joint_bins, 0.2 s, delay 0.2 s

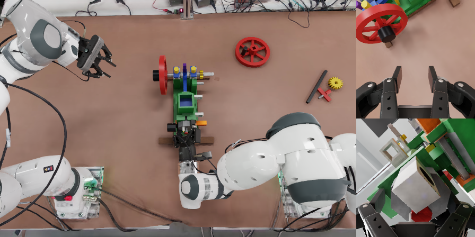R joints 80 42 14 -115 -96 80 -73, 248 20 139, 100 5 3, -1 64 -77, 88. L joints 16 -21 -28 -139 -41 118 131, 423 320 300, -1 -42 -91, -86 47 -21, 43. Camera -47 30 1042, 33 2 -94, -1 -100 -3

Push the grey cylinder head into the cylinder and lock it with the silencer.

128 128 128 128 128 128 131 255 128 128 128 128 128 128 128 125
